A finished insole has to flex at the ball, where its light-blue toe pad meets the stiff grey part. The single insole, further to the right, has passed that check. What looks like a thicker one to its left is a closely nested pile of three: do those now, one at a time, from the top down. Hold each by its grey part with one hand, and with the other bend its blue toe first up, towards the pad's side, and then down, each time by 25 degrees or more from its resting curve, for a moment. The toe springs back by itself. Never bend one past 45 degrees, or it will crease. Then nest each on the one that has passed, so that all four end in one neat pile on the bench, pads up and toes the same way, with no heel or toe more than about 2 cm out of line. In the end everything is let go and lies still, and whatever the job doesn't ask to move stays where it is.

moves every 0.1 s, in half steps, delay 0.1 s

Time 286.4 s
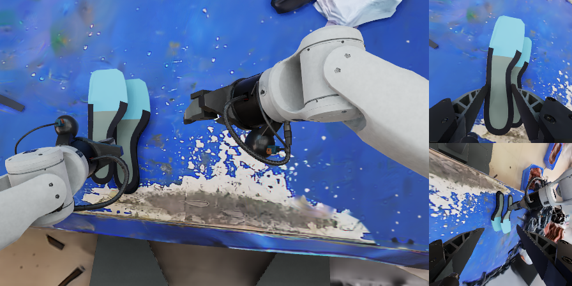C571 R498673318439579510421441485070e601619263 L446715323507586551598485511049e389628239

L504498500
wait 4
L510502501
L520504501
L526506498
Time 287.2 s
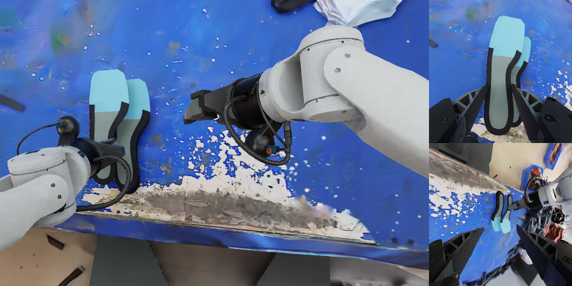C571 R498673318439579510421441485070e601619263 L448715323507586551598485512049e389629239

L524506498
L524508500
L524508500
L522510498
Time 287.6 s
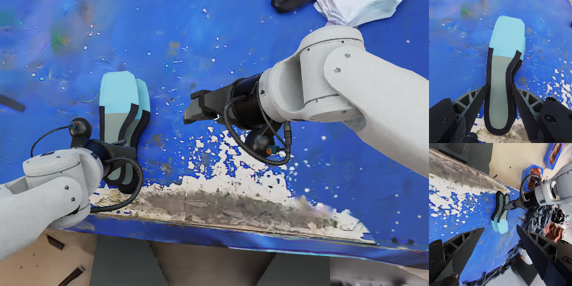C571 R498673318439579510421441485070e601619263 L453717323507586551598485512049e392633240

L520512499
L514518501
L512522501
L506520502
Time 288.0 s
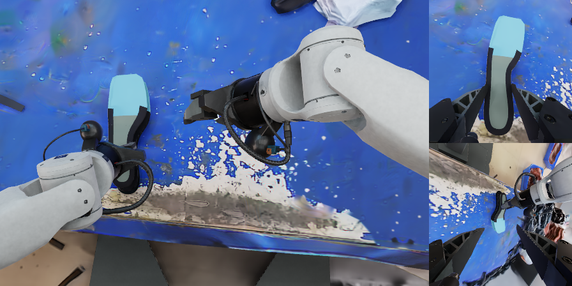C571 R498673318439579510421441485070e601619263 L456720322507586551598485512049e394636241

L502514500
L498508502502500500523
L500504500502500500523
L500504498500500500519
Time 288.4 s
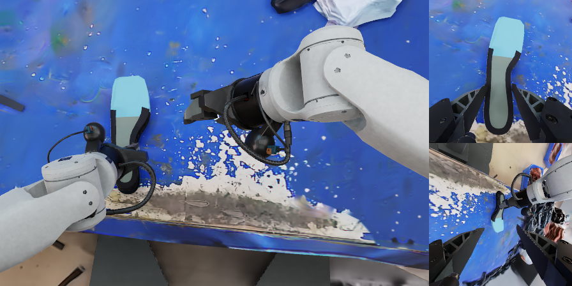C571 R498673318439579510421441485070e601619263 L457722323507585552598485511059e396638241

L500504498
L498500498
L500498498
L500484500
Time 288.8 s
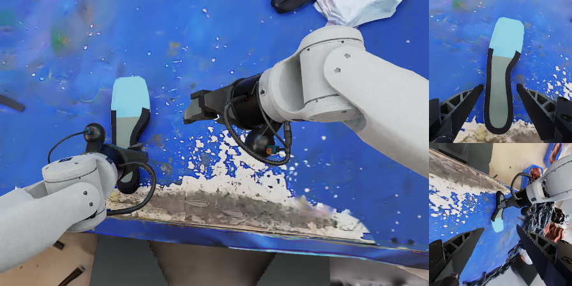C571 R498673318439579510421441485070e601619263 L457722323507585552598485511070e395637241

L498472500
L496446502
L496426504
L496420506
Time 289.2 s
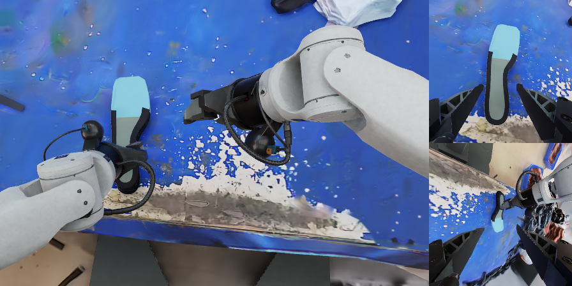C571 R498673318439579510421441485070e601619263 L457715322507586551598485512070e394635241

L496424506
L496444506
L496462506
L496482504
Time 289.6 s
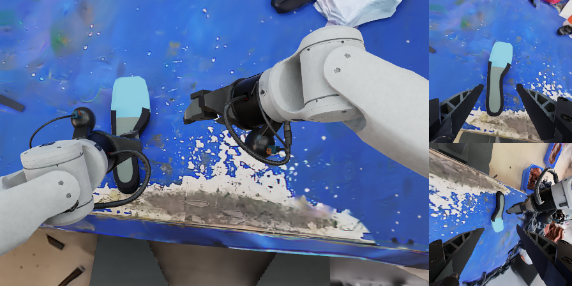C571 R498673318439579510421441485070e601619263 L457702322508586551598484511070e391630241

L498492504
hold
hold
hold
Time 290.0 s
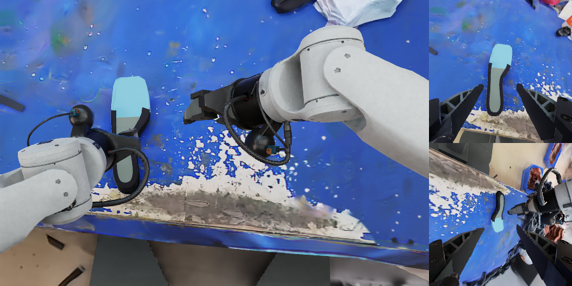C571 R498673318439579510421441485070e601619263 L457701322507585551598485511070e390630241

hold
hold
hold
hold
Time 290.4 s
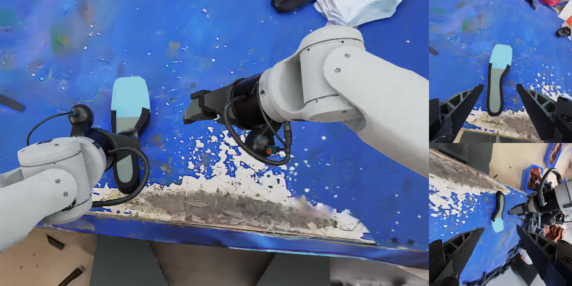C571 R498673318439579510421441485070e601619263 L457701323507585552598485511070e390630241

hold
hold
hold
hold
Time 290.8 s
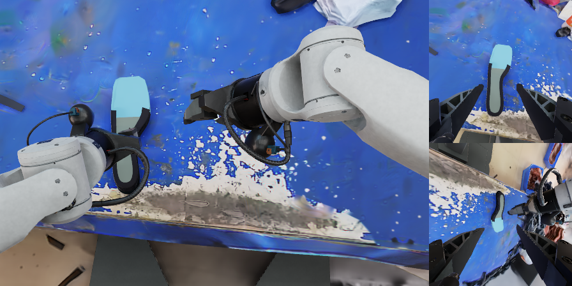C571 R498673318439579510421441485070e601619263 L457701323507585552598485511070e390630241

hold
hold
hold
hold
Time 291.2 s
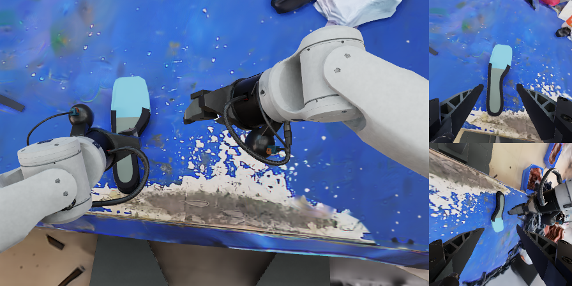C571 R498673318439579510421441485070e601619263 L457701323507585552598485511070e390630241

done
